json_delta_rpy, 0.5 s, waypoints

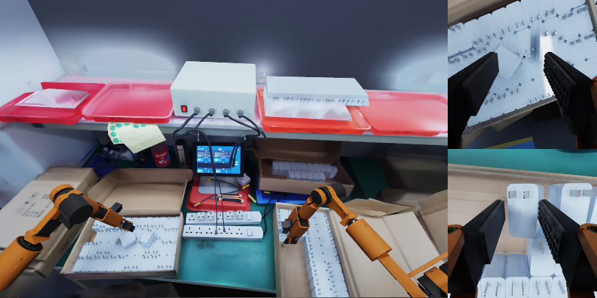R 465 -262 69, 6 11 -99, 100 -5 6, 34. L 442 369 208, 24 -10 -97, -35 -94 1, 46. Base. Camera 53 0 961, 73 0 -68, 0 -100 0

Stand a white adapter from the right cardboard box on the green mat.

{"right": {"position": {"x": -1.2, "y": -3.2, "z": -6.7}, "rotation": {"roll": -0.5, "pitch": 0.1, "yaw": -0.2}, "grip": 0.54}, "left": {"position": {"x": -0.1, "y": -0.1, "z": -0.1}, "rotation": {"roll": 0.0, "pitch": 0.1, "yaw": 0.1}, "grip": 0.67}}
